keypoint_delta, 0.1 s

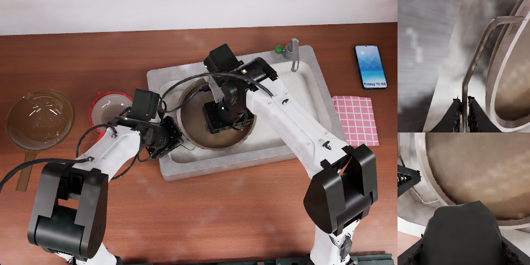R 45 759 328, -21 98 3, 92 18 36, 47. L -60 858 325, 49 85 21, 72 -53 44, 4. Camera 909, -1 93 38, 100 1 0

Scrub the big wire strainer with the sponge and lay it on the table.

R531497500547510537472491505 L500500500497502498504498502
